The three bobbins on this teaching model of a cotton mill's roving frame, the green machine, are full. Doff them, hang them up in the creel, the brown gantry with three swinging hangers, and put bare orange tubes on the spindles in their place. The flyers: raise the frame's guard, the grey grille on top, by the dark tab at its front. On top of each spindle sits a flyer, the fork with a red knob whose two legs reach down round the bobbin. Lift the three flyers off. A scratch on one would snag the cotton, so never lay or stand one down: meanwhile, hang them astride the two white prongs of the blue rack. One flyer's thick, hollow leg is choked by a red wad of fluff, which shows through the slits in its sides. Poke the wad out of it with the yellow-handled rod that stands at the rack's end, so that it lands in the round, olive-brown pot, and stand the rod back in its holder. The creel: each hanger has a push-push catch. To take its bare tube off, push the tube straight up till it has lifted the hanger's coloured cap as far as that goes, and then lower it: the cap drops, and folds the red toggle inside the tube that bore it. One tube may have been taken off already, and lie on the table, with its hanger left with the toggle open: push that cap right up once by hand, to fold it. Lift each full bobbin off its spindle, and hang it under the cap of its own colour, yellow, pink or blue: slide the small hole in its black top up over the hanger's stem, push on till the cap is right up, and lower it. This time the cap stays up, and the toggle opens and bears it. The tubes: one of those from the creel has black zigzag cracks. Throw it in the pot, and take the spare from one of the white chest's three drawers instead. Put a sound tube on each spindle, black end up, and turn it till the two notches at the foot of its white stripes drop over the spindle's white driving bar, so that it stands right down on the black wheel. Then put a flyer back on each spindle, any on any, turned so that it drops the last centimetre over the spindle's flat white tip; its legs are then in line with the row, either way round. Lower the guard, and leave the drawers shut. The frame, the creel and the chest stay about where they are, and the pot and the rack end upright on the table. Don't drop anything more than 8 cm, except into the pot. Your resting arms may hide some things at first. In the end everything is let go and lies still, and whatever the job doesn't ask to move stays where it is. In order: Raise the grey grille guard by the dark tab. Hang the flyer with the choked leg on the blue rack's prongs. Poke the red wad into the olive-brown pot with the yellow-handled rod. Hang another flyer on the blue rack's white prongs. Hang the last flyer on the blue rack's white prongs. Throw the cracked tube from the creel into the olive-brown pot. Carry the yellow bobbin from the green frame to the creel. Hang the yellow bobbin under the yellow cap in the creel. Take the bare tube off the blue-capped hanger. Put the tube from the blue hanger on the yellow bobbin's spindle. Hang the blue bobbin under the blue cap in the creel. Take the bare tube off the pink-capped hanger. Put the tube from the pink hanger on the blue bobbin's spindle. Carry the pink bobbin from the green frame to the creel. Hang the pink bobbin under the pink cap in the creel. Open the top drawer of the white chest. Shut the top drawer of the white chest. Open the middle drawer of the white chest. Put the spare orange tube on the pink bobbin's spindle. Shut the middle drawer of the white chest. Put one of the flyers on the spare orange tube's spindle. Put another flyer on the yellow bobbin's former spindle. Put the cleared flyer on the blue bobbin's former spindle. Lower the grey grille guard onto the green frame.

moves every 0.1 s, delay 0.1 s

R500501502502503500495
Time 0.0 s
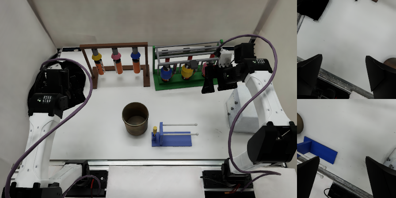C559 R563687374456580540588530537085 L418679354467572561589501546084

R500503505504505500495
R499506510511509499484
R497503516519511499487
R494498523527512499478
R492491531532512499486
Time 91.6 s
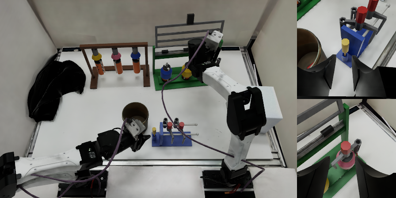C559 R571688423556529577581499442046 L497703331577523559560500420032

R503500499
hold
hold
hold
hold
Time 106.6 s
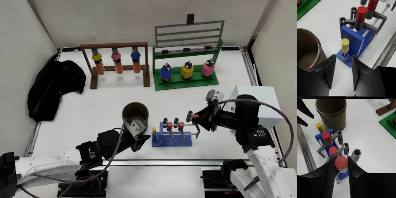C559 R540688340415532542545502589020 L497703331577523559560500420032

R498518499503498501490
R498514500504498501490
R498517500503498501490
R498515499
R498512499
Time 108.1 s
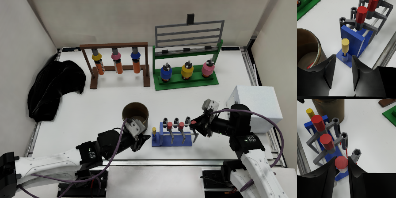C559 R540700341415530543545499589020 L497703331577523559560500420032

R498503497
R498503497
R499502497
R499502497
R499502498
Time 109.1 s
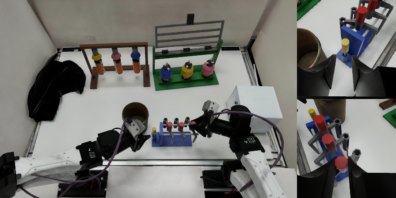C559 R540700340414528542544498590020 L497703331577523559560500420032

R501500500499500500528
R501500500499500500528
R500500500499500500523
hold
hold
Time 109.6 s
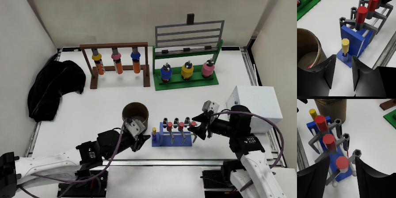C559 R539700340414528542543498590046 L497703331577523559560500420032

hold
hold
hold
hold
hold
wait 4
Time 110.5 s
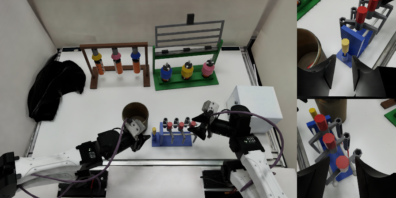C559 R540700340414529541543499590046 L497703331577523559560500420032

hold
hold
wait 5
R502497497502498500500 L496493504502496500500
R503493493504495500500 L492486507503491500500
R507488491506494500500 L489472510505488500506
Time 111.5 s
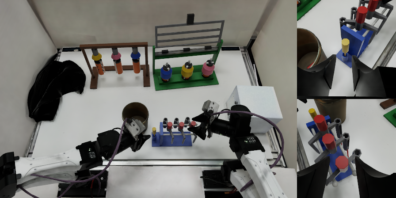C559 R540700340414529542544498590046 L496703332576524560562500421032

R508485487507492500500 L487458513507485499506
R505488487506492500500 L489460513506487499500
R505491485504493500500 L485467522506486500506
R507492484502494501500 L481477530506486503506
R507493485501495501500 L481483530506488504500
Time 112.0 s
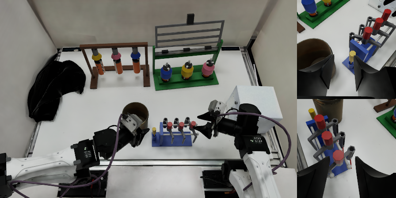C559 R545695339414528543543492590046 L494690336569517571571502430042

R506493487500496501500 L479484536506487502506
R502497486498495502500 L479487538506488501506
R501499487497495502500 L479489541506488501500
R501500489496497503500 L480488542506488499505
R500501490495498503500 L482488540507489498505
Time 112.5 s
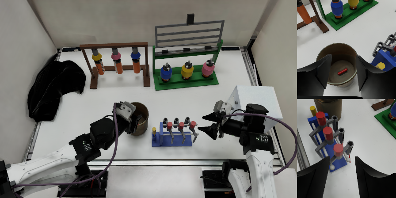C559 R549692338416529545545492589046 L484689351552516584584507446049

R498501490494498504500 L481486540507489497500
R497500491495498504500 L486485530507493497500
R496499493497497504500 L484486529507492497505
R495499494499497503500 L482487531507492497505
R495498494500496503500 L476491537507489497500
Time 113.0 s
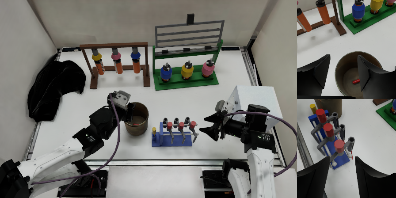C559 R550693337416531545546496589046 L476689364539513591591508459057

R495498495500496503500 L480492531506491498500
R496498495500497503500 L480491529506490498505
R497498497500498502500 L479490529507490498505
R498499498 L472492535507487498500
L475491530506488498500
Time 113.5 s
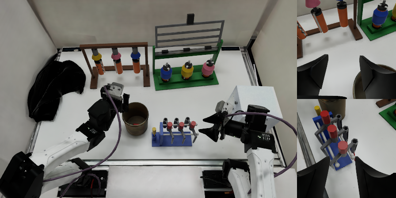C559 R549693335414529542543497590046 L466692376524511596596508475061

L475489530507488498506
L474486531508487497506
L467486536508484497500
L472486530507486497500
L472487530508485497500
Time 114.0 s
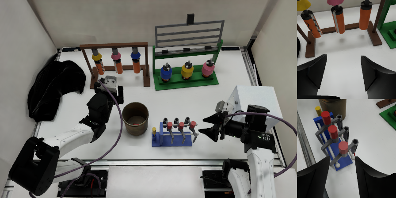C559 R549692335414529542543497590046 L456696386509511599599508490067

L471487531508484496500
L466492536508481496500
L472491529507484496500
L473493529508484496500
L474494530508484495500
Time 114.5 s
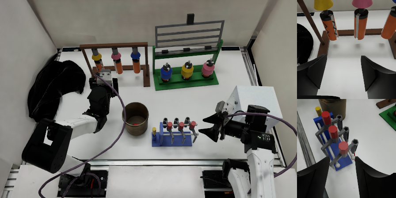C559 R549692335414529542543497590046 L447699396492509599599508507067

L470498537508481494500
L475498528507484495500
L479500528507485495500
L483500528507487495500
L483502531507487495500
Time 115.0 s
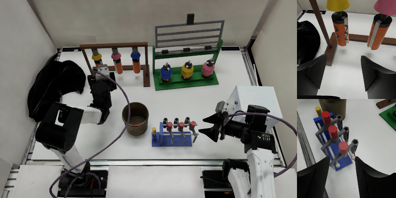C559 R549692335414529542543497590046 L440704407476507597597505524067

L485501524506489496500
L487500519505491497500
L490496517506493497500
L492497518505494497500
L492499515504494497500
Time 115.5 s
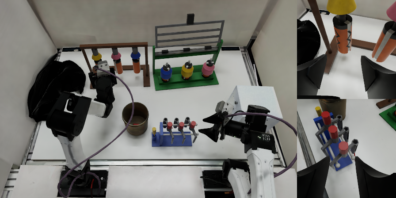C559 R549692335414529542543497590046 L438709415468506595595503531067

L492500513504495498500
L493497510504495498500
L493496510504496498500
L494496510503496498500
L495496511503497498500
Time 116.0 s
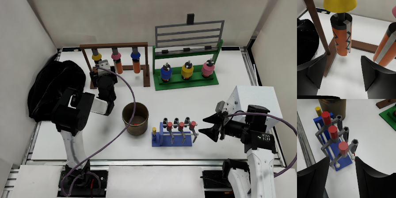C559 R549692335414529542543497590046 L437711417466505594594502534067

L495498511503497498500
L494498508502497499500
L494497506503497499500
L494494505503497499500
L494493504503497499500
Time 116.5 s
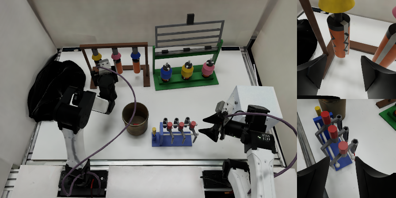C559 R549693335414529542544497590046 L438712419466505594594502534067

L494493504503498499500
L494493504503498499500
L495494504502498499500
L496496503
hold
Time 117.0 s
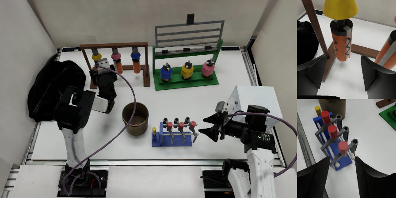C559 R549693335414529543544497590046 L436710420464503593593500536067

L500502499
L500503499
L500503499
L500503499
L500503499
L500503499
L500503499
L500502499
L500502499
L500502499
L500502499
L500502499
L500502499
L500502499
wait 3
L499501504
L498502509500501500500
L495502516
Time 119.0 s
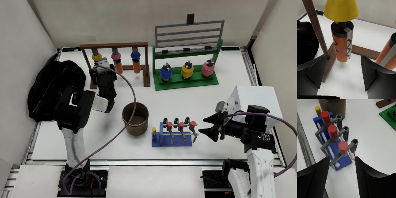C559 R549693335414529543544497590046 L436711420463504593593501537067

L493501521
L495496522
L498493520503502499500
L500493518503502499500
L501494516502502500500
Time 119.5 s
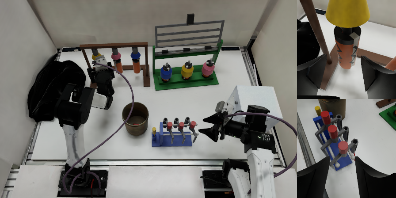C559 R549693335414529543544497590046 L432713426462505592592501538067

L500495515
L501494512
L500494512
L500494513
L500494513
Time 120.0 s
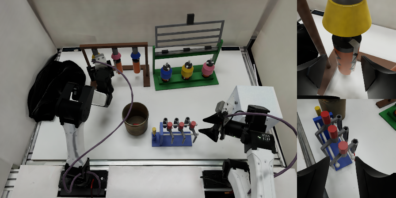C559 R549693335414529543544497590046 L431713428462505592592501538067

L501494510
L502493508502501500500
L503493507
L504492507
L503493506
